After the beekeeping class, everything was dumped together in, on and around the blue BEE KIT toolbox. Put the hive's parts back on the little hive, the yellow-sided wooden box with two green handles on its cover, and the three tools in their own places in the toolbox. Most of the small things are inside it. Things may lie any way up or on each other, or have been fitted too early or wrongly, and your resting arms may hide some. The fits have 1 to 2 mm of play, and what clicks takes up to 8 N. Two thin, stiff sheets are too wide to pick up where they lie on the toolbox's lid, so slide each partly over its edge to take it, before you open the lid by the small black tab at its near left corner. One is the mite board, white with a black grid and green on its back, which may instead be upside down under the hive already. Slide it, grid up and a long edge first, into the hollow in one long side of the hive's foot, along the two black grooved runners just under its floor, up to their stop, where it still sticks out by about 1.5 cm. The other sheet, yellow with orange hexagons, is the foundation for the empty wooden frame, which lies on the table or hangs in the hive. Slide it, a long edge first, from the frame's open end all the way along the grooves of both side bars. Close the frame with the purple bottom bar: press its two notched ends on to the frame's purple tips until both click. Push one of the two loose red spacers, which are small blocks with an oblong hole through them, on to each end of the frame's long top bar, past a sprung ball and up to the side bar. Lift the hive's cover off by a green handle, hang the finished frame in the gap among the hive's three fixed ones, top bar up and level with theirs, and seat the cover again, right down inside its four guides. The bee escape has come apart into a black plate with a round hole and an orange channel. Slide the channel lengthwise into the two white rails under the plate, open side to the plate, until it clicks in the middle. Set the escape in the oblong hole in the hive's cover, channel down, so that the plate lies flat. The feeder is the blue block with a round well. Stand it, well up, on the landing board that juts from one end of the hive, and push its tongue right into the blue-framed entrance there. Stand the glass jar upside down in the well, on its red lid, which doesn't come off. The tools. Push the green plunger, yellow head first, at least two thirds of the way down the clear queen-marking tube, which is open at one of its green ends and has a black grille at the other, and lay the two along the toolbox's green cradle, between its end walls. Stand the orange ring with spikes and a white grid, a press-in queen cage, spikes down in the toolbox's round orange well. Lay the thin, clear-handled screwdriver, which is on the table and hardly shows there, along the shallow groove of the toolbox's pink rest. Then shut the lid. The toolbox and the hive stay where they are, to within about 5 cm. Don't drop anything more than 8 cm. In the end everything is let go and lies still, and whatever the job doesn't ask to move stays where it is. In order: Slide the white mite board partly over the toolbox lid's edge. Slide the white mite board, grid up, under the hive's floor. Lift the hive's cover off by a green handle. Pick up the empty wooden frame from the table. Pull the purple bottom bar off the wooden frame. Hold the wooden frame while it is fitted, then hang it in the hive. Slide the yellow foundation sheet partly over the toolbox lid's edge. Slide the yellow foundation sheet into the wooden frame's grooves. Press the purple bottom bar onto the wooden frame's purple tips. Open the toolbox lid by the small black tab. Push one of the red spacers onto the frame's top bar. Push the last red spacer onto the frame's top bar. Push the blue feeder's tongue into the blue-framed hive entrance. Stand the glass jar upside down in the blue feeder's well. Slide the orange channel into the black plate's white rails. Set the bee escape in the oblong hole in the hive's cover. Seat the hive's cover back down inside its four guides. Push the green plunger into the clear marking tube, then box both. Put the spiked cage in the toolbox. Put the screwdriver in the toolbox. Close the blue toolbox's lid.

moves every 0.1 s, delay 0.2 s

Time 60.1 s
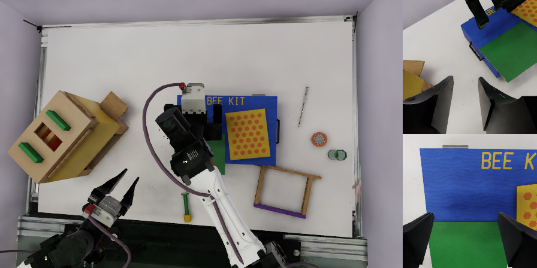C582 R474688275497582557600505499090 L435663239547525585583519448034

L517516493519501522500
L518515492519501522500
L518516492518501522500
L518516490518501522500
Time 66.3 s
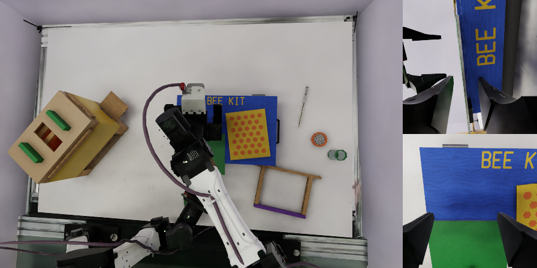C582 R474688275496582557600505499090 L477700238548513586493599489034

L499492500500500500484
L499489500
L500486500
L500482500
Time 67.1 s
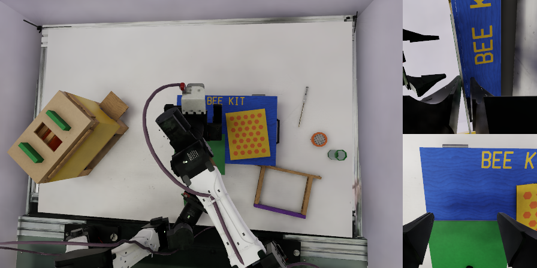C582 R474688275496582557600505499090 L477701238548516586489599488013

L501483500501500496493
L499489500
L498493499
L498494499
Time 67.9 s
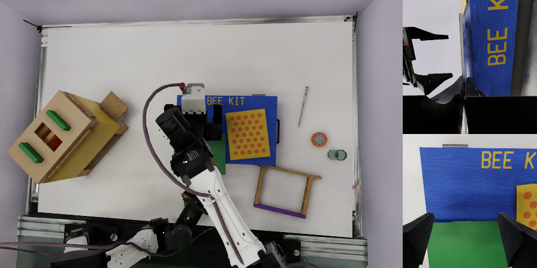C582 R474688275496582557600505499090 L478696238548513587493599489003

L494482493
L494475491
L493470490
L495478491
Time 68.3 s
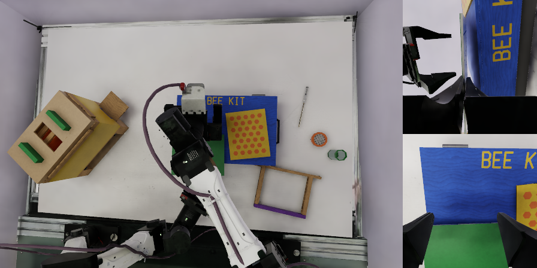C582 R474688275496582557600505499090 L477693238549514586491599489003

L496489492
L496499495
L496503497
L496501497
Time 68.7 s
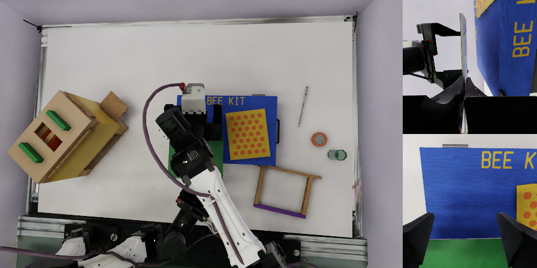C582 R474688275496582557600505499090 L476686236550513586492599489003

L497500497
L497500497
L498499498
hold
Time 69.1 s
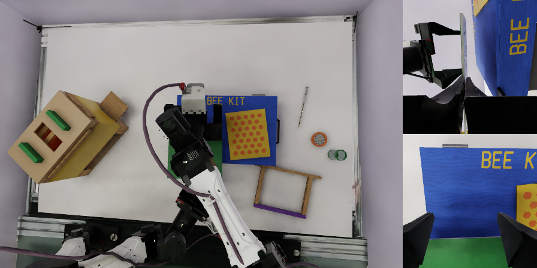C582 R474688275496582557600505499090 L476687236549514586491599489003

L500498501
L501498501
hold
hold
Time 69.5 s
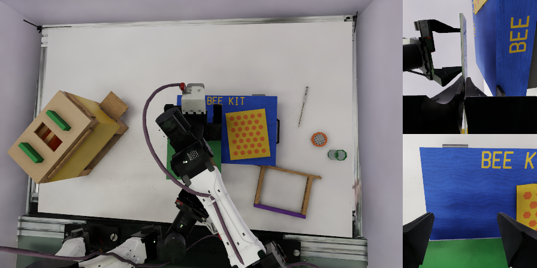C582 R474688275496582557600505499090 L475687235548514587492599489003

hold
hold
hold
R504498501 L497498500497500498498
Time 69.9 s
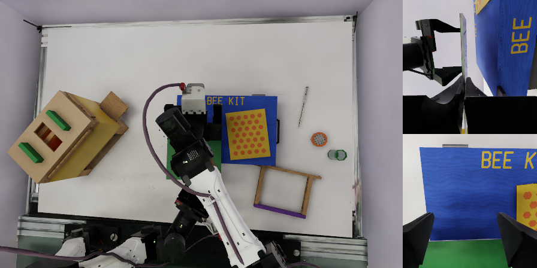C582 R474688275496582557600505499090 L475686235548513587493599489003

R509495502 L493495500495500496498
R518490503 L486488500491501492498
R527484504 L479480499488501489498
R536479503 L475475498485502487498
R539476502 L473477499484502486498
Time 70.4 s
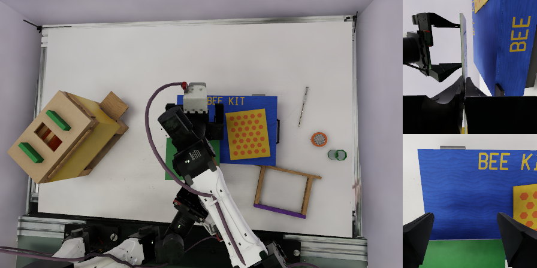C582 R477687276496582557600505499090 L473685235549514586498599485003

R532481500 L478489500485502490498
R530480498501496498460 L476494498483502491498
R529478498503494497460 L474495497480503490498
R523476494507491496460 L469490496478504488498
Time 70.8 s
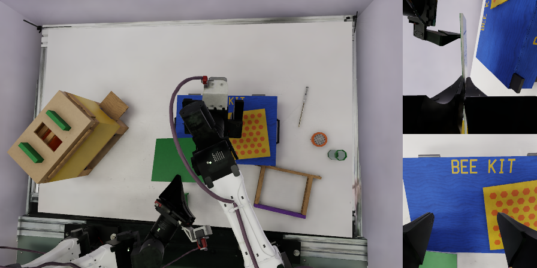C582 R489681277498581558600505497085 L466674235551515585516595473003

R518477490511489494487 L465483496477503485498
R505484486515486492492 L466485495477504485498
R495486488519484491500 L468489493476504486498
R487486490523484491500 L471488493475505486498
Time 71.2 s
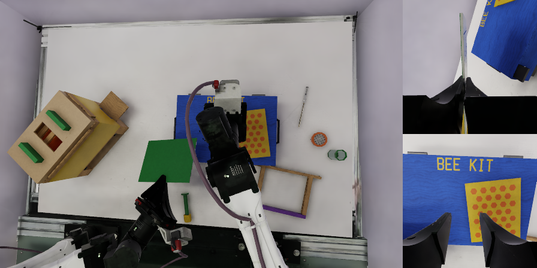C582 R497674274497578562600501503040 L456666235555520581531585458003

R483483493525484490500 L472484492475505484498
R484481496527485491500 L475480491475505483498
R485478497528486491500 L476481490476506482498
R486478497528486491500 L483486489475507482498
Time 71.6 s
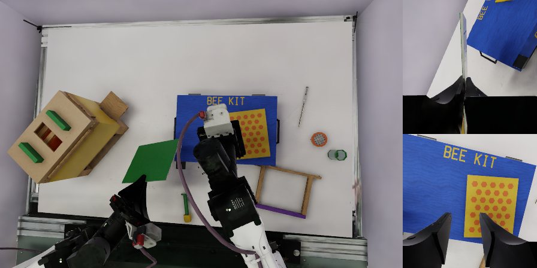C582 R495673266492570571598493518040 L446661236558526577543571444003

R485477496528486491500 L488491490475507482498
R485477495528486491500 L496494490475508482498
R485477494528486491500 L502495490476508481498
R485476493528486492500 L506495490476508479498
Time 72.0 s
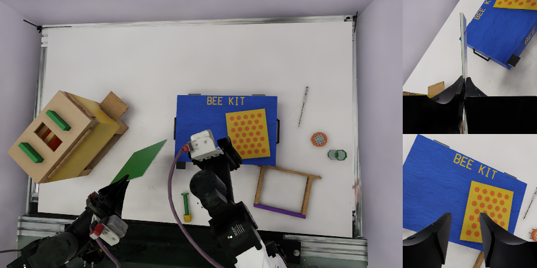C582 R491670260484552584592476532040 L437654237563530571556546431003

R485475492528487492500 L507492491477507478498
R484475492528487492500 L508489491478507477498
R484476492528486492500 L508487492478507477498
R485477493528486492500 L509487493478507477498
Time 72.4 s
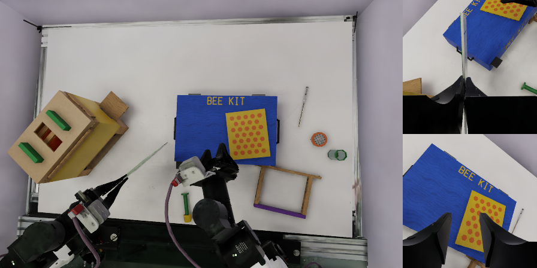C582 R488667255474535590583460539040 L435654237569533564561519423003

R486477493528486493500 L509486494479507477498
R484477492528485493500 L509485494479507476498
R482477491528483493500 L509482494480507475498
R482477490528483493500 L509482495481507475498
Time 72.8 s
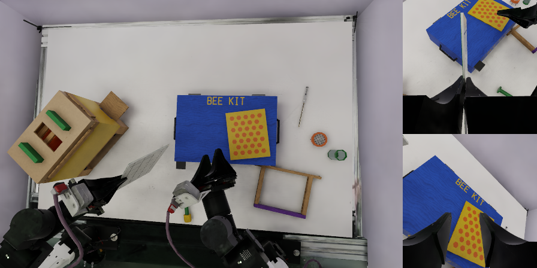C582 R486665251465518592572443538040 L435654238575533557563490423003

R482477490528482493500 L509483495481507475498
R481477488528482493500 L508487495480507476498
R481478487528481493500 L507490495479507477498
R482478486528481492500 L506492495479507477498
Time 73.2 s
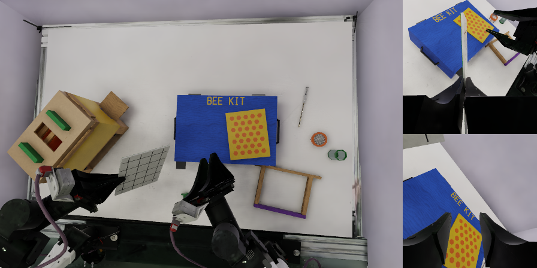C582 R483663248452502588560428535040 L435650239581525552558463427003

R484478486528481492500 L505491495479507477498
R485478486528482492500 L504491495479507477498
R484479484528481493500 L504489495479506477498
R483481482528481492500 L503489496479506477498
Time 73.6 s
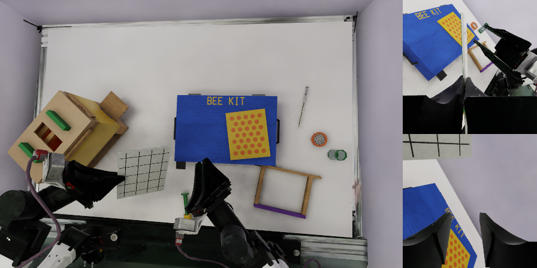C582 R479661245438490578547416527040 L436648240586518548547438438003

R483483482527480492500 L503489496479506477498
R483486482527481491500 L501489497480505477498
R484488481527481491500 L501489497480505477498
R484490480527480490500 L501490496486505483498
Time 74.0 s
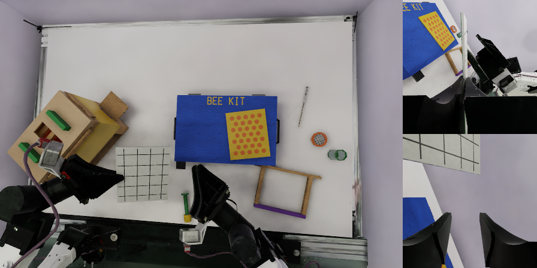C582 R477658241425480563536408514040 L436647240589509544532418452003

R485490479527480490500 L501490496492505489498
R485490479527480490500 L501492496497504495498
R485492477526480490500 L500496496499503498498
R486494478524481490500 L499500497499503499498
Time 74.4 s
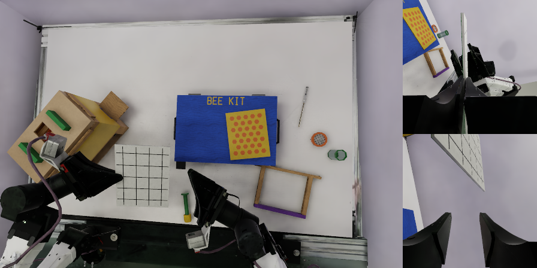C582 R474656238414476546526403498040 L436644240590501543518408465003

R487495480522483491500 L499501497
R489495483520485493500 L499501498
R489494486518486493500 L500503499
R491493488518487494500 L501503500
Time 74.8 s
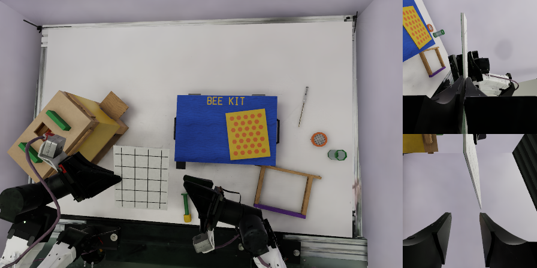C582 R471655232406478527518403482040 L436643240591499541515408465003

R491491489518488494500 L500503500
R493493493514491495500 L500502501
R494496497509494497500
R496497500505496498500
